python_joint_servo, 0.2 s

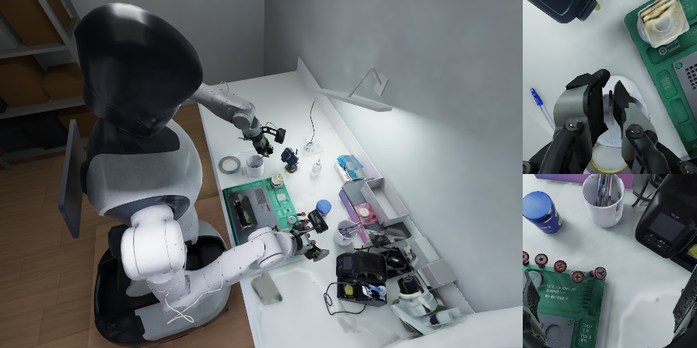R joints -88 -80 92 -127 -78 -2 64, 461 -239 214, 82 12 -56, 14 -99 -1, 121. L joints 40 -30 -29 -111 23 16 -58, 425 228 142, 36 -19 -91, -48 -88 0, 3. Camera 173 -505 1085, 17 55 -82, 96 -28 1
right.servo_j([-1.537, -1.400, 1.611, -2.218, -1.355, -0.043, 1.118])
right.gripper.move(0.121)
left.servo_j([0.690, -0.525, -0.510, -1.931, 0.400, 0.280, -1.020])
left.gripper.move(0.003)

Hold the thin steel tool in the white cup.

left.servo_j([0.657, -0.541, -0.614, -1.962, 0.391, 0.285, -1.143])
left.gripper.move(0.000)
